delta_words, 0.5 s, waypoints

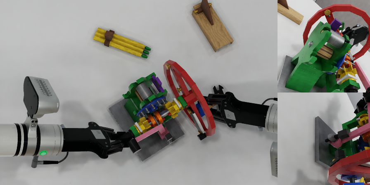R 147 876 213, -84 46 28, -30 -84 46, 29. L -34 834 134, 86 51 9, 43 -60 -67, 16. Camera 935, 0 96 27, 100 0 0

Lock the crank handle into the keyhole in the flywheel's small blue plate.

R right 8 down 1 away 6 tipaway 0 close 29 L tipaway 0 close 16
